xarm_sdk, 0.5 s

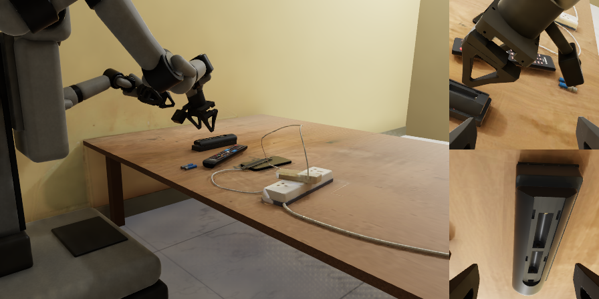R 528 35 84, 36 6 -93, -11 99 2, 61. L 452 165 166, 16 -96 -24, -91 -24 33, 63. Camera -258 -1025 341, 62 75 -25, 77 -64 0
right.set_servo_cartesian([527.8, 34.8, 83.6, 178.8, 21.4, -174.4])
right.set_gripper_position(580)
left.set_servo_cartesian([452.0, 165.2, 165.7, 126.8, -66.0, -24.6])
left.set_gripper_position(594)

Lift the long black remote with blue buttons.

right.set_servo_cartesian([500.8, -37.5, 73.9, 179.9, 20.2, -168.1])
right.set_gripper_position(586)
left.set_servo_cartesian([452.0, 165.1, 165.7, 126.7, -66.1, -24.6])
left.set_gripper_position(606)
